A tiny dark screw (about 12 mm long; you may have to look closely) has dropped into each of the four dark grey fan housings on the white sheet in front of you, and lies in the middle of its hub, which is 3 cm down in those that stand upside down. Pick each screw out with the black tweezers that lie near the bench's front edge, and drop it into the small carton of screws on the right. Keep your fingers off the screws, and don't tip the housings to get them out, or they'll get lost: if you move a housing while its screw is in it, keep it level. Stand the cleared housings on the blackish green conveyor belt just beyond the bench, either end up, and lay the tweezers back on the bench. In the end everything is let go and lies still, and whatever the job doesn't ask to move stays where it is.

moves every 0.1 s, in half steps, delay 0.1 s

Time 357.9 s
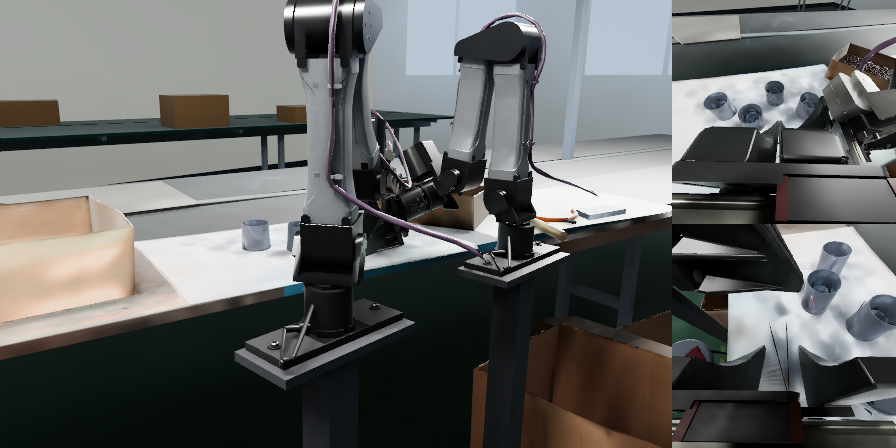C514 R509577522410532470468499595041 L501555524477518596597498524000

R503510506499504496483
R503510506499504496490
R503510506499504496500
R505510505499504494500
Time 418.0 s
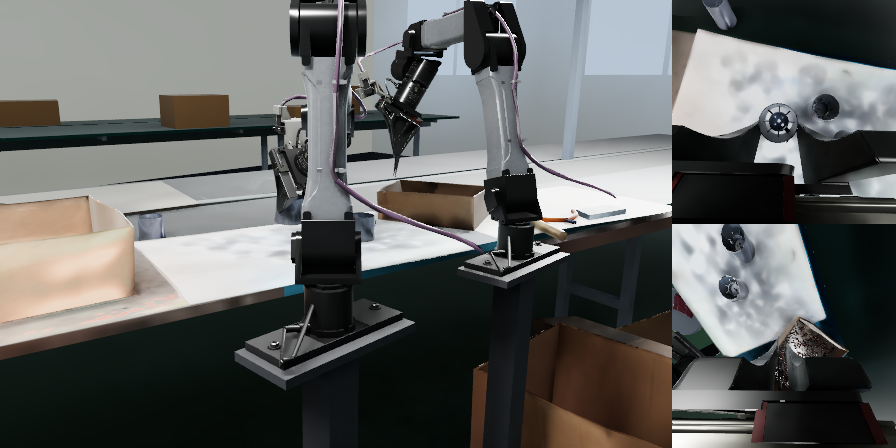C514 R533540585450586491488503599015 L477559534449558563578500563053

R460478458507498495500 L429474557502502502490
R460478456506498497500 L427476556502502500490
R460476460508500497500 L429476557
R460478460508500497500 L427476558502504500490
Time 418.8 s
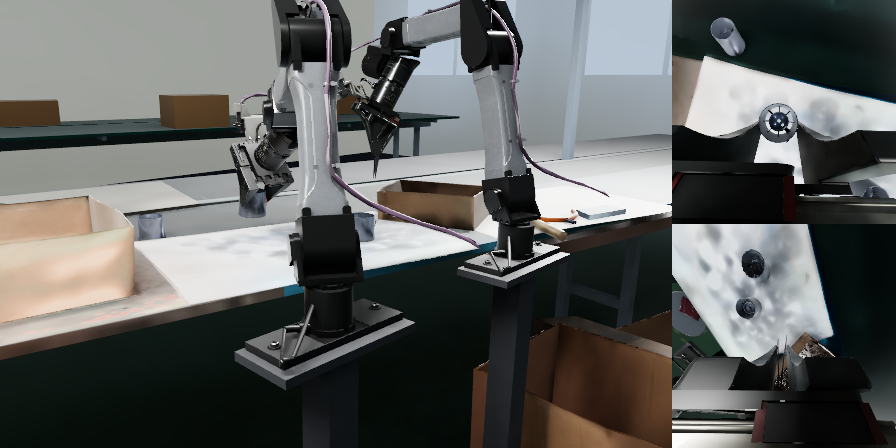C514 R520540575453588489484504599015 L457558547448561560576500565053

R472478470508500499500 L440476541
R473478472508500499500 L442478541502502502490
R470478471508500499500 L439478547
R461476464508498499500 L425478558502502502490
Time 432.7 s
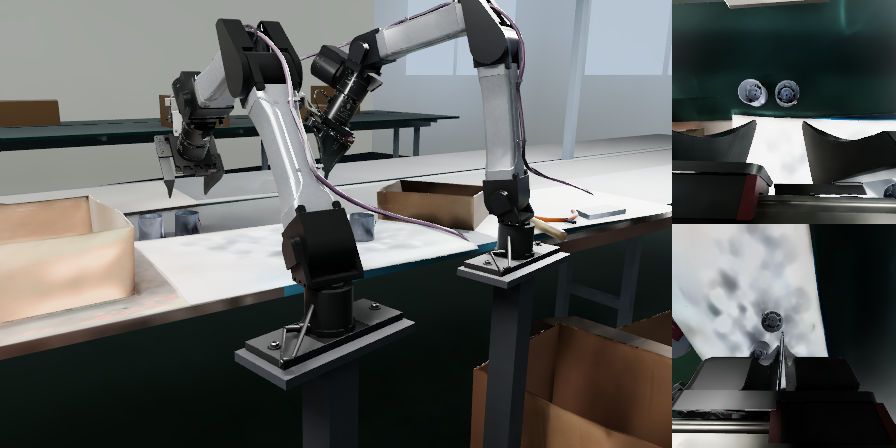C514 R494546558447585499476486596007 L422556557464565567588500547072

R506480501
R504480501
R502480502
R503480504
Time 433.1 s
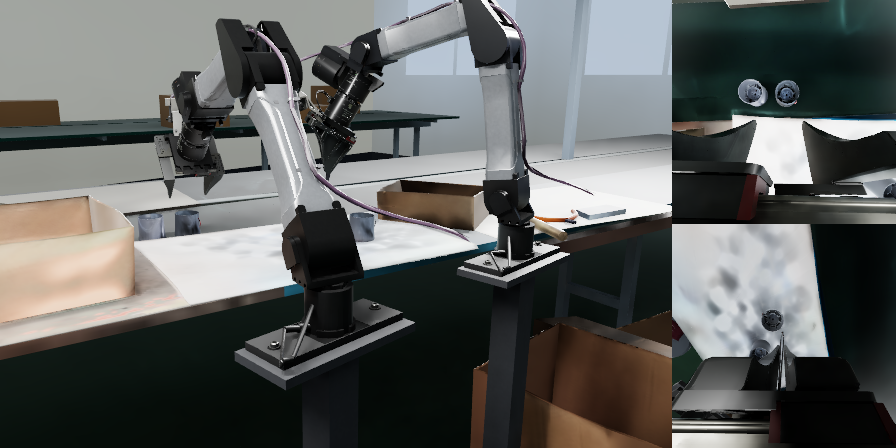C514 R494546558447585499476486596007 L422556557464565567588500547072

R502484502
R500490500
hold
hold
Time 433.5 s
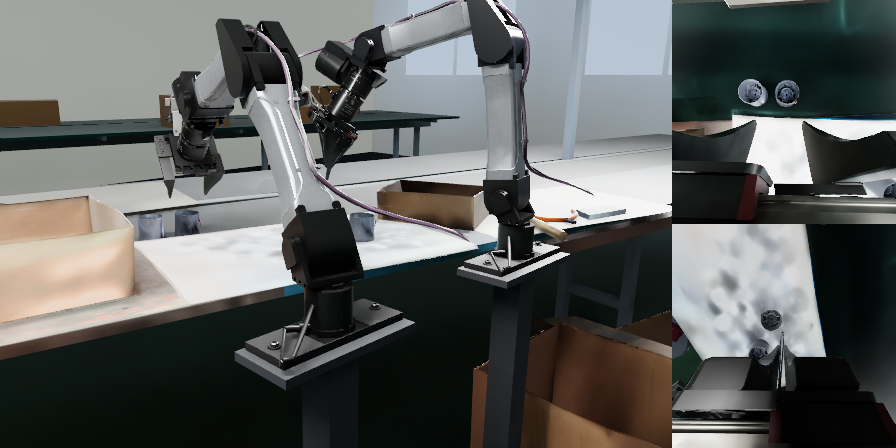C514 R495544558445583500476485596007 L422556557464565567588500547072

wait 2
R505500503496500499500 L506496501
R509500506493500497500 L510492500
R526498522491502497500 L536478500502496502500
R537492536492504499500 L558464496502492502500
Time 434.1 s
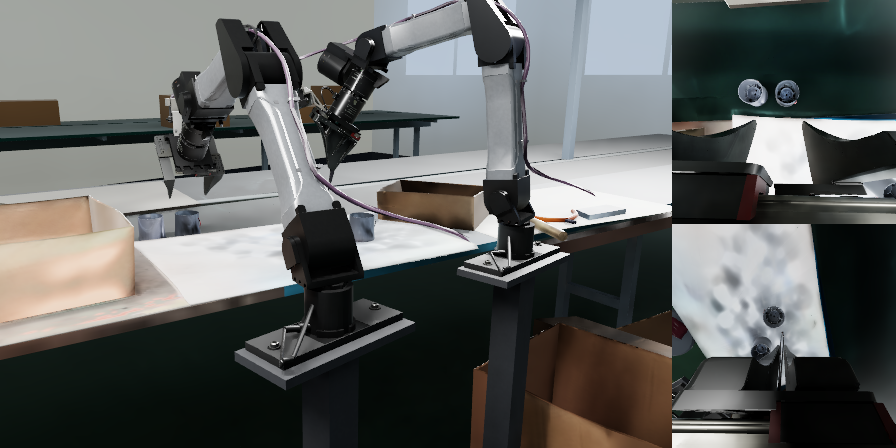C514 R497545558447585497476488596007 L423557557464566566588500547072

R526490534 L557452498505492503500
R529484536499500504500 L562418505514490508513
R537478538497500505500 L563404501516486509513
R551474546497502505500 L571408499516484509508
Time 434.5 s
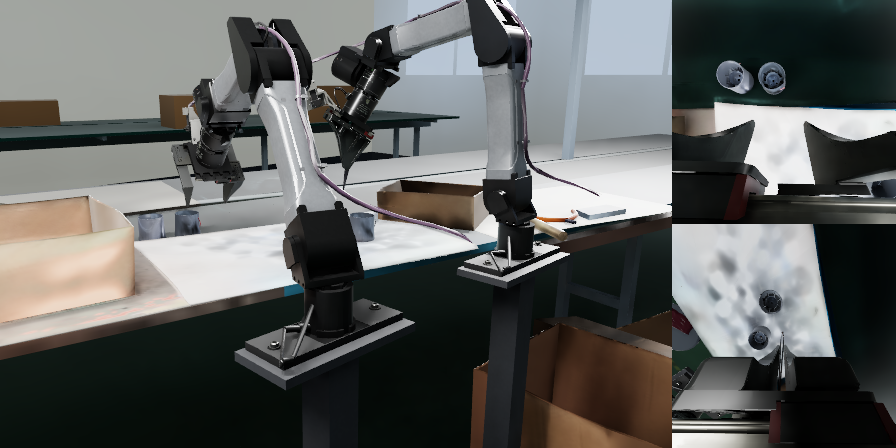C514 R507545563449586494480495598007 L435559555464569563587500549084

R552466554499502506500 L580420502516482507500
R552466550499500504500 L579432500516482507500
R550466550501498506500 L575440497516480507500
R550476554499498504500 L574442495516480507500
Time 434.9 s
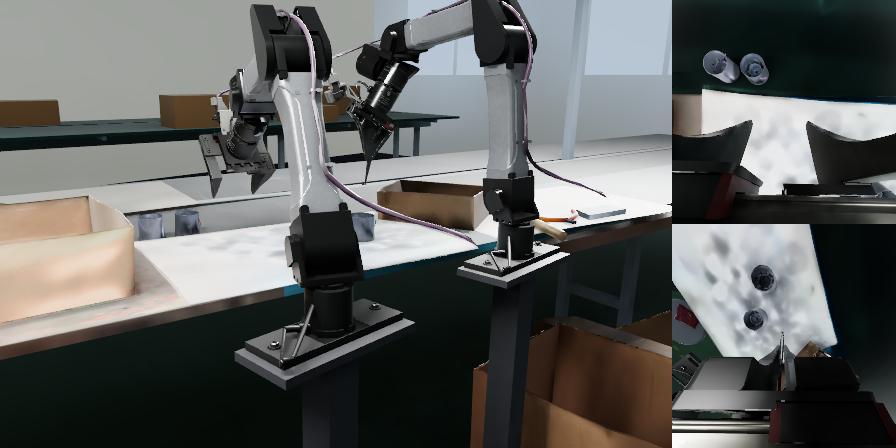C514 R518541569449586494485498599007 L448556556461567563585501552084

R552486554496498503500 L574442495516478507500
R551494556496500503500 L575440497516478507500
R553500556 L573442497516478507500
R555502555500500502500 L574444493515478505500
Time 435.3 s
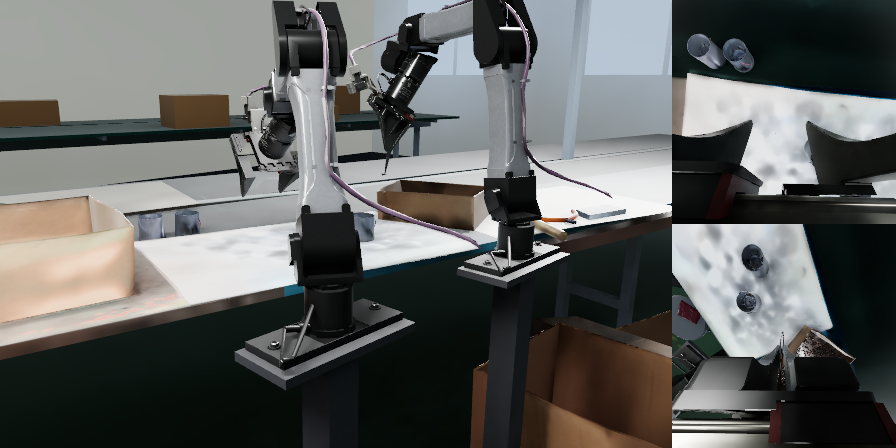C514 R530537577448585493489501599007 L465555556456566561582501558084

R553504556 L571448489515478505500
R555504557502500502500 L567450488515478505500
R559506558 L563450491515478505500
R557506557502500502500 L555452492515478505500
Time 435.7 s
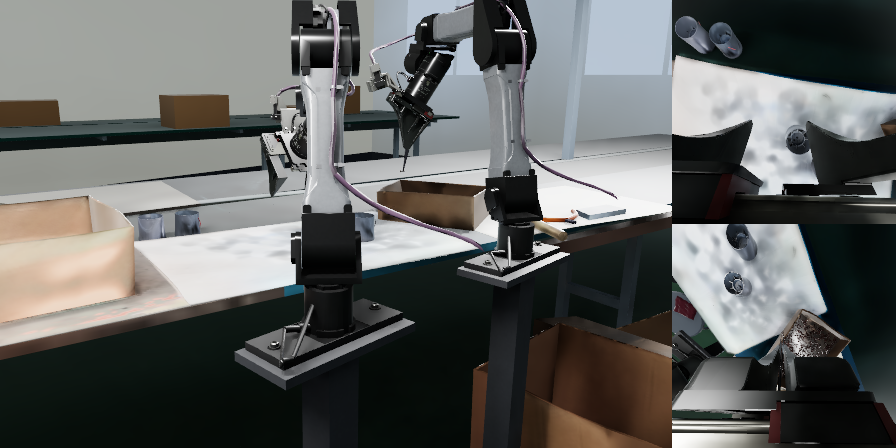C514 R540536584448585494491501600007 L477555555452565559579502562084

R557512557502500502500 L546460496517480505500
R554516553 L535466502517482505500
R547516546500500502500 L523474502515484503500
R533526539 L511486502511488504500
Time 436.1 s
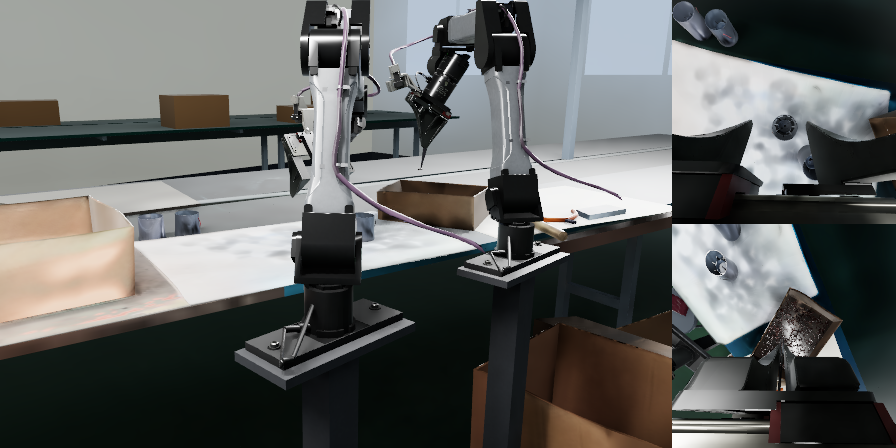C514 R551537592447585497494500600007 L486555554448563558575501566084

R522532531 L502496502509490503500
R514536524 L500504500507492503500
R512538522 L502512500505494503500
R507534515 L502508498503496504500
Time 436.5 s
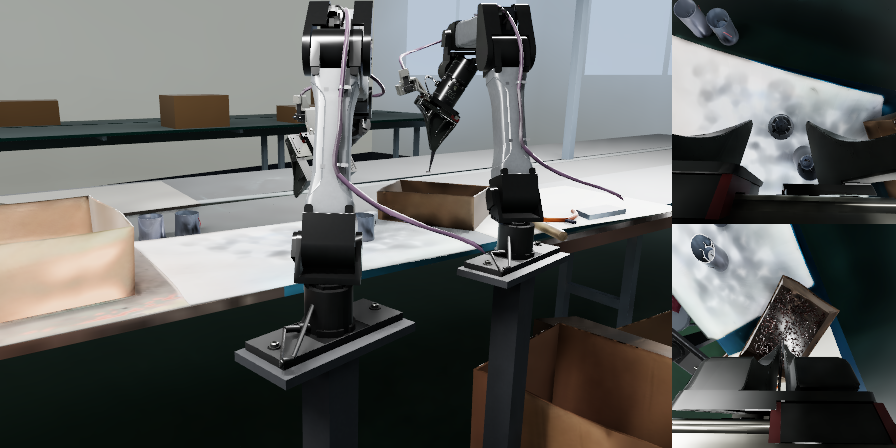C514 R556539596447585499494498600007 L487556555446561558573499569084

R504538509494500501500 L502504500501496504500
R501540506494500501500 L502500500503496506500
R501542504492500499500 L502500502503496506500
R501538504492500499500 L500500502503498504500
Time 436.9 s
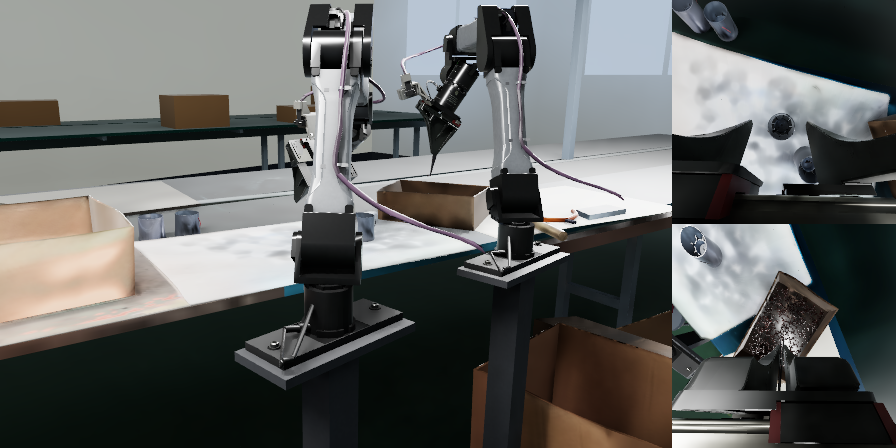C514 R557542597447585499494497600007 L487558554446561558573499569084

R501538504492500501500 L500500500
R503538504492500499500 L500500500
R500536502492500499500 L500500500
R500532502492500499500
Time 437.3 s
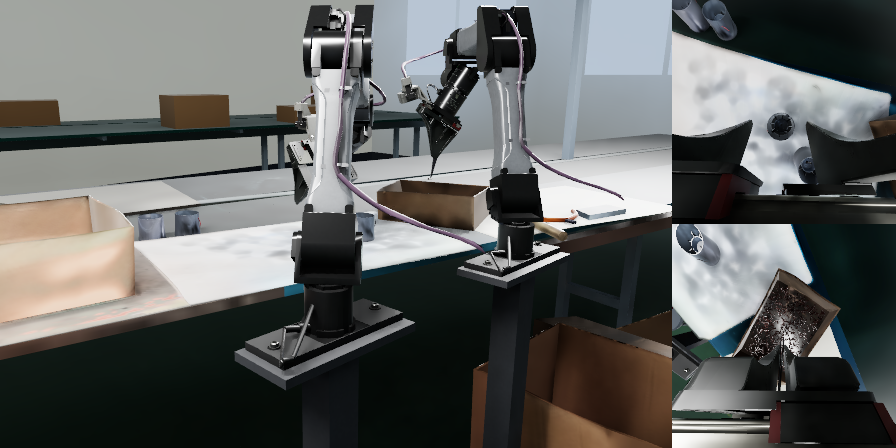C514 R557544597447585499494497600007 L488559554446561558573499569084

R500530502492500499500
R500528502492500499500 L500496500
R500528502492500499500 L500496500
R500528502492500499500 L500496500
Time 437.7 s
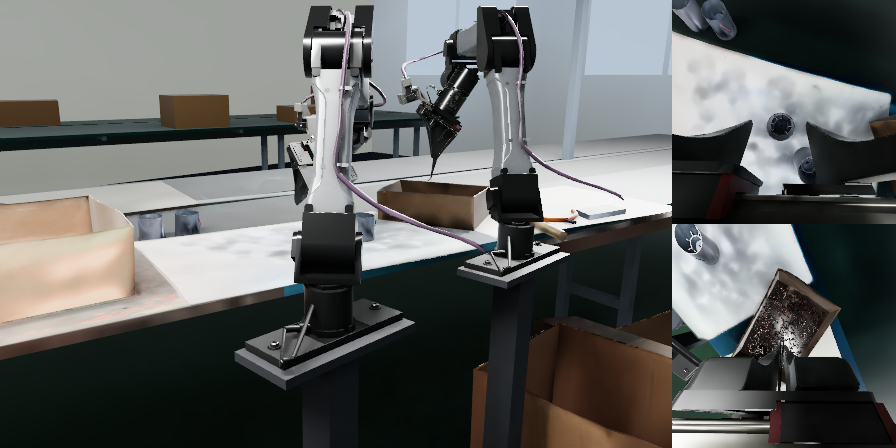C514 R557544597447585499494498600007 L488559555446561558572499569084

R500522502494500501500 L500496500
R500512500 L500496500
hold
hold
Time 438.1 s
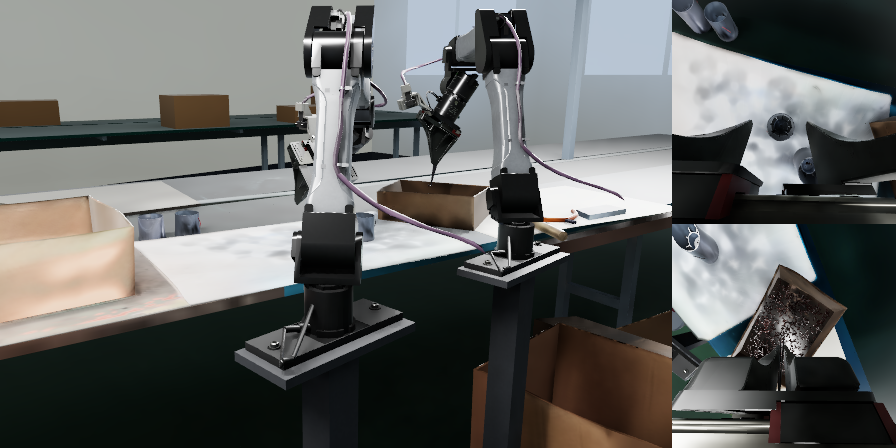C514 R557547597447585496494501600007 L488559555445560558572500569084

hold
hold
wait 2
R500500500500500500514 L502500500
R500500500500500500507 L504502499
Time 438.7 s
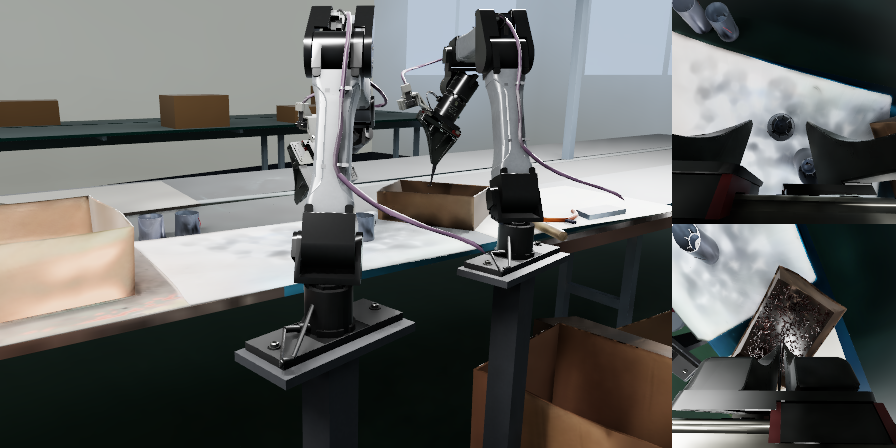C514 R557547597446584496494500600012 L487559554444560558572500570084

L506514499500498498500
L508524499500496498500
L506538499497492496500
L503548495493492495500
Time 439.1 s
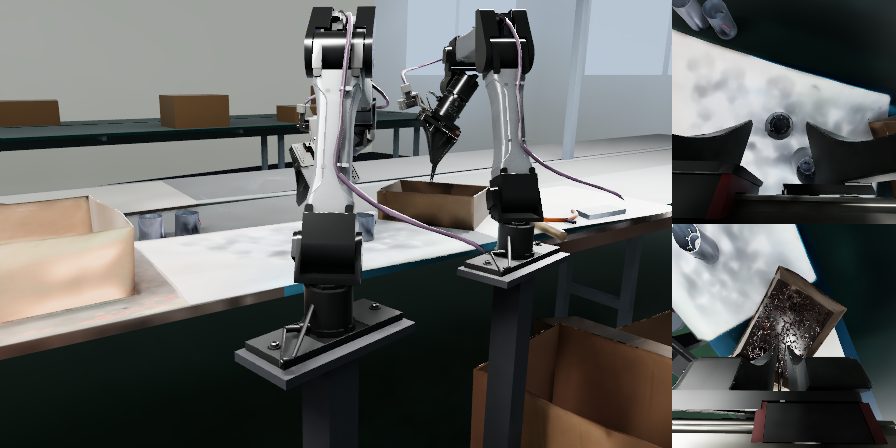C514 R557547597446584496494500600015 L489560555444560558571499570084

L501542496495494497500
L500530498497494496500
L500524498497494496500
L500526498497496496500
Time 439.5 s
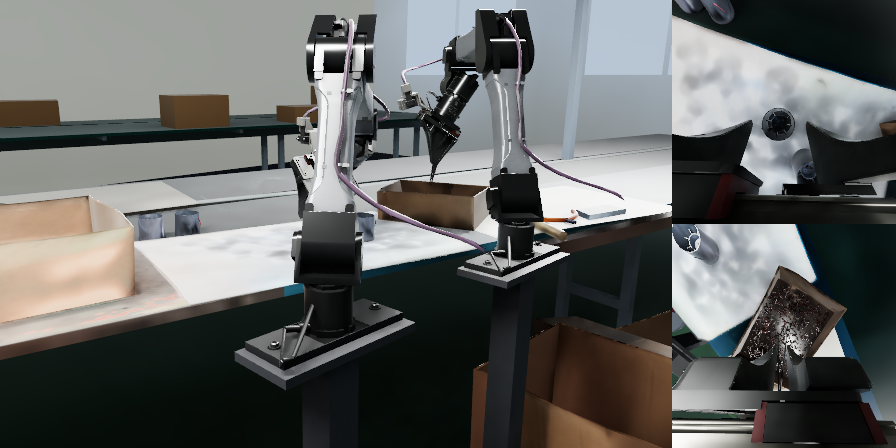C514 R557547597446584496494500600015 L489566554444562554569499572084

L500524498498496498500
L500516500
L500518498498496498500
L500520498
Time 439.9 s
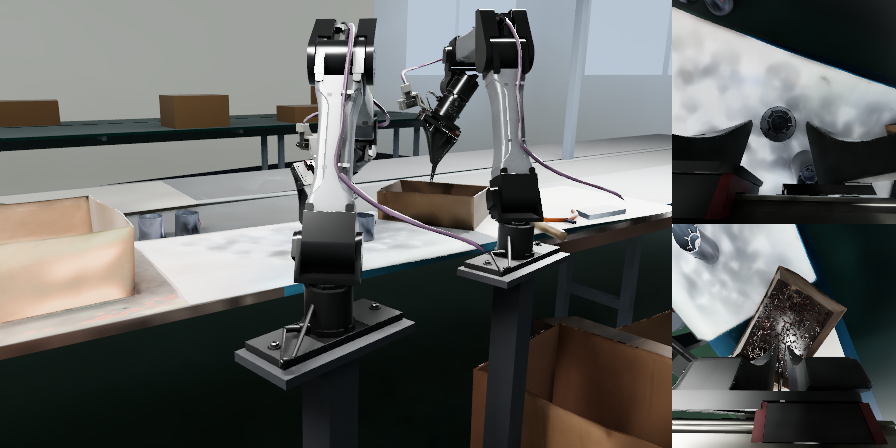C514 R557547597446584496494500600015 L489569554444563553568499574084

L500518500
L498514500496498499500
L498512498
L498508500
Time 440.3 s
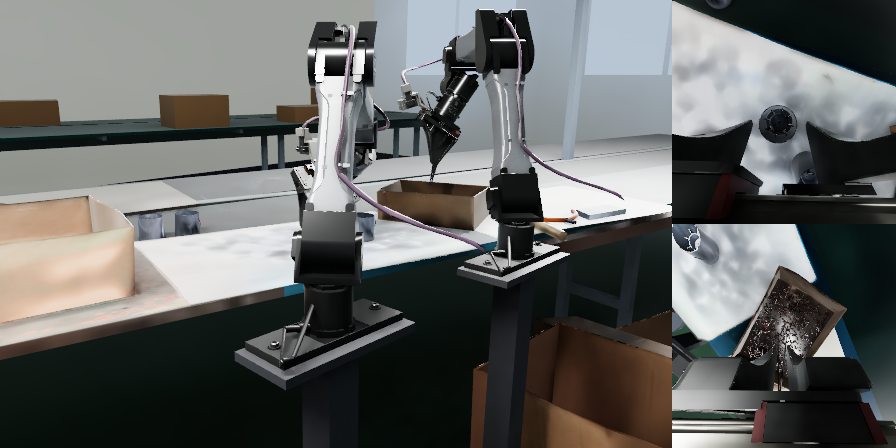C514 R557547597446584496494500600015 L489571554444564552567499574084

hold
hold
hold
R500498500 L498502502498500500460
R500496500 L498500502500500500460
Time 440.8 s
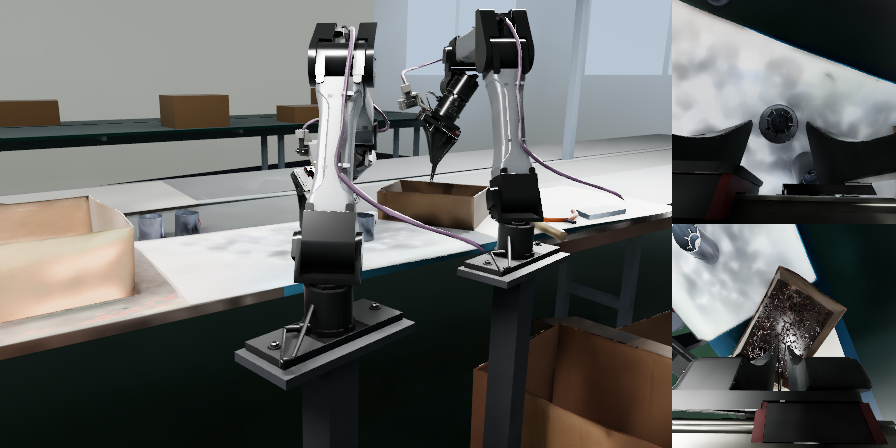C514 R557547597446584496494500600015 L489572553443565551567499574076

R500482500 L499496504502500500477
R500470500 L499494504502500500492
R499454506 L499494504502500500492
R498444513506500499500 L501494506502500500492
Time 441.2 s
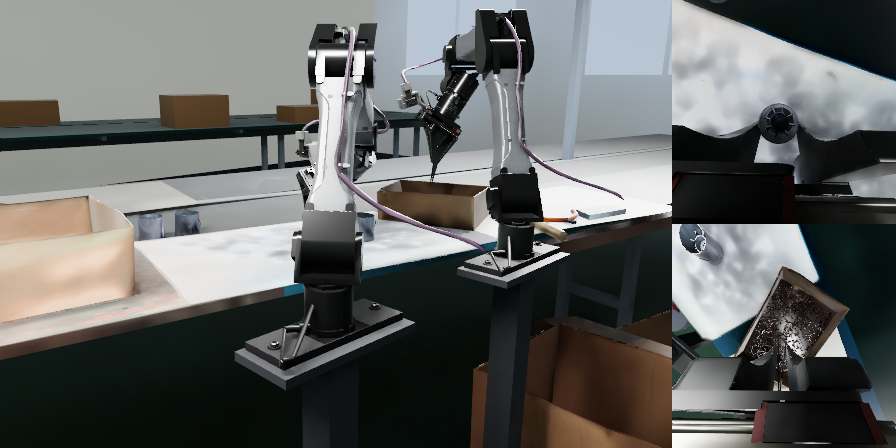C514 R557546596446584495494502600015 L489572553443565551567500574053

R498450511506500499500 L501492506
R497458507506500499500 L501488506
R487472494504496499500 L499472506504504501490
R479480483504492497500 L499458504505506503490
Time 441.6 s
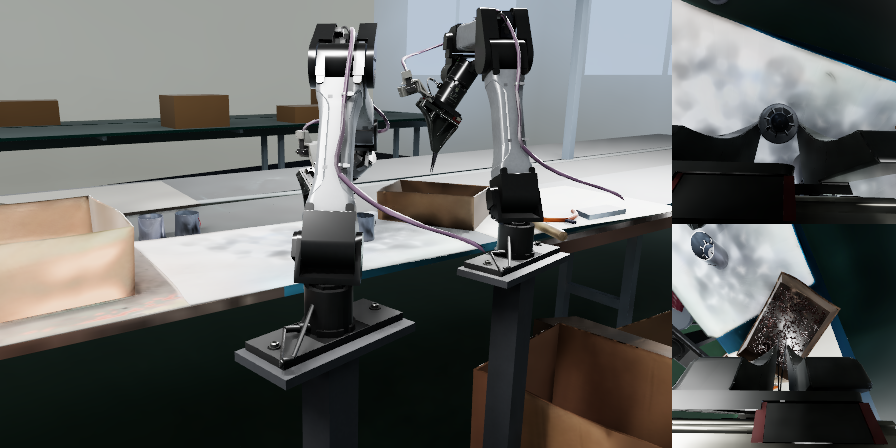C514 R557540597446584495494501600015 L489572553443565551567500574053

R465484466505486495500 L499434506507510507490
R450484448505480495500 L499410506510512508490
R443480433507476493500 L494394509514512508490
R446474435511476492500 L490392512516512507490
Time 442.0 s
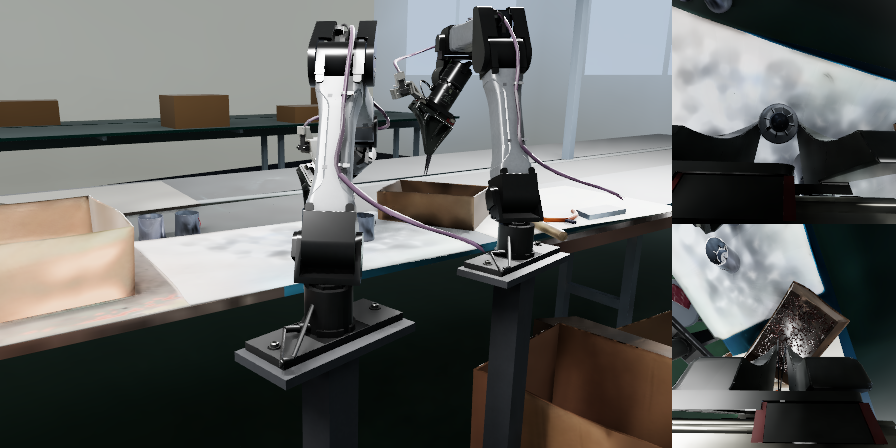C514 R551541591447584489487505599015 L489569554444564553569501572053

R448476434511476492500 L473414519511512506490
R450480434511478492500 L458434526509510503490
R457482439509480492500 L435448536506510501490
R462482444508482490500 L425454544506510499490
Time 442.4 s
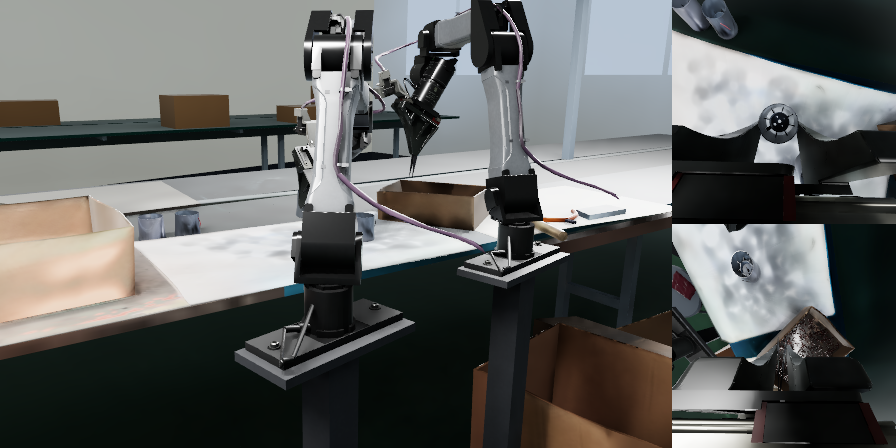C514 R541540579451586483470503596015 L483560556444561556572501570053

R470482455509486492500 L433464545504512497490
R470484457509488492500 L437482544500514498490
R472484456509488492500 L437500544495516497490
R470482455509488492500 L434504542495516497490
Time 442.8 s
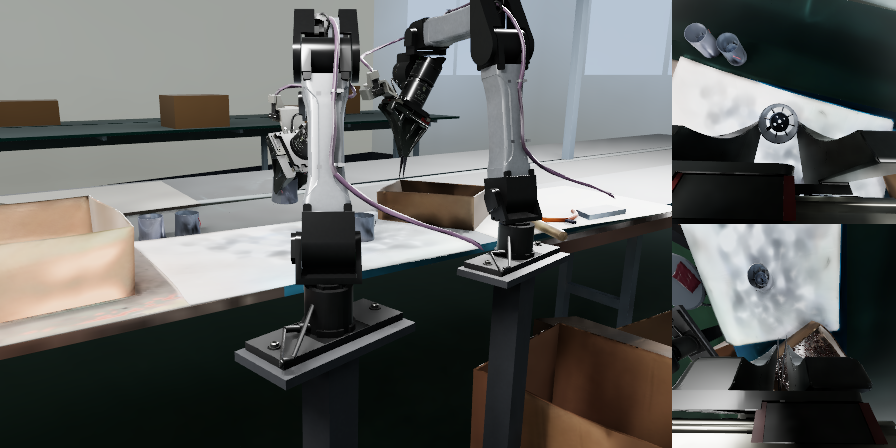C514 R535540573455587479462503593015 L472555562445559559572499569053

R469482453509488494500 L430502543495516497490
R469484453509488494500 L430500541495516497490
R472484454507488495500 L434498542496516499490
R470484455507488495500 L434506540496516499490
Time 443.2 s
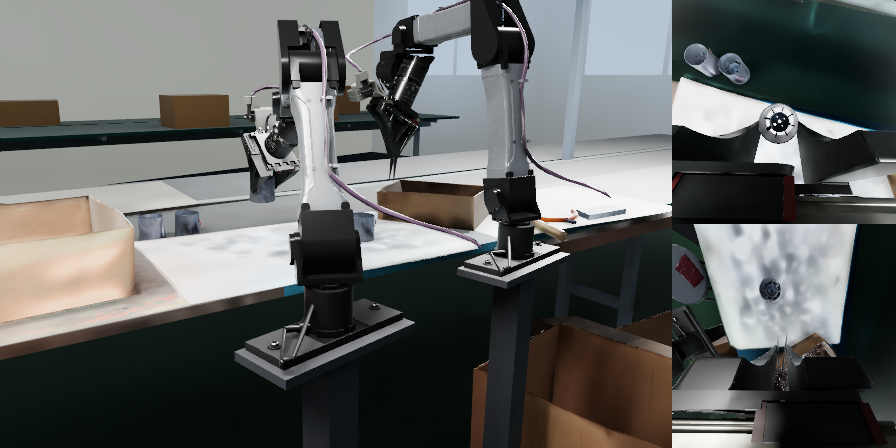C514 R529540566459588476454502589015 L459556569447561559574499567053

R470484455509488494500 L434512542495516497490
R470484455509488494500 L436516540495514497490
R469482453509488494500 L436528540497514496490
R467484451509488496500 L440534539498514498490
